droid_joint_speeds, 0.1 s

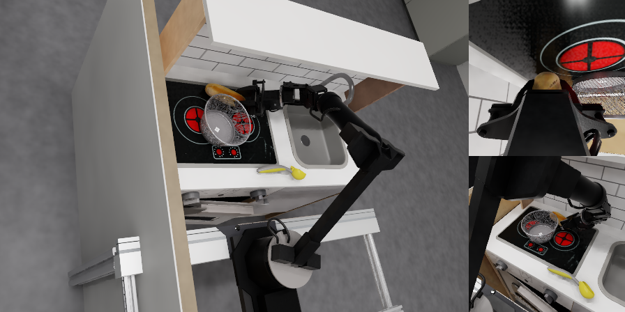R joints -19 34 7 54 64 56, 384 -16 29, 23 69 -69, -95 30 -2, 30. Camera 1 500 697, 28 -55 -79, -19 -84 52

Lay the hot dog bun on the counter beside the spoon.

[-0.05, -0.01, -0.07, 0.03, 0.10, -0.02, 1.00]
